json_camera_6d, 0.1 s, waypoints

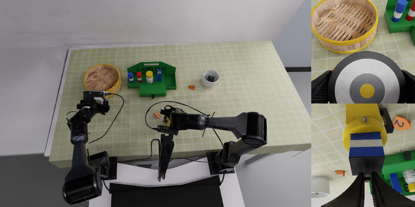R 96 44 940, 3 -11 99, -98 -19 1, 7. L -279 -6 922, 5 -32 94, 100 7 -3, 76. Camera 991, 0 -48 -88
{"right": {"position": [0.096, 0.044, 0.940], "rotation": [-0.183, 0.977, 0.110, -0.983, -0.185, 0.011], "gripper": 0.007}, "left": {"position": [-0.279, -0.006, 0.922], "rotation": [0.052, -0.944, -0.327, 0.997, 0.065, -0.029], "gripper": 0.076}}

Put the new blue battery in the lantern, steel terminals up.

{"right": {"position": [0.093, 0.042, 0.947], "rotation": [-0.162, 0.985, 0.057, -0.984, -0.166, 0.059], "gripper": 0.000}, "left": {"position": [-0.278, -0.006, 0.923], "rotation": [0.048, -0.943, -0.329, 0.997, 0.063, -0.035], "gripper": 0.035}}
